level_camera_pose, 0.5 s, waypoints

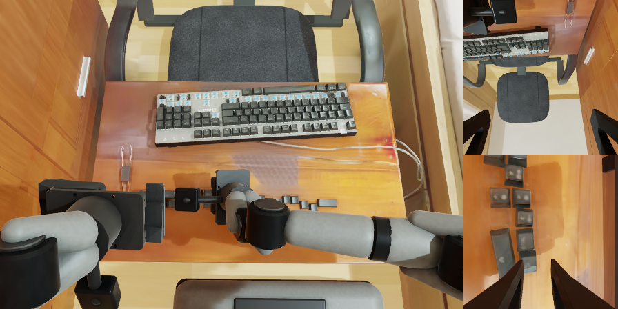R -35 816 217, -34 86 38, 2 -40 92, 24. L -149 502 132, 0 82 57, -100 -2 4, 89. Camera 852, -1 94 34, 100 1 0
R491704304466586538502460592024 L463626283500582557400498504089

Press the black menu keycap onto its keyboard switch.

R492704305467586540502459591024
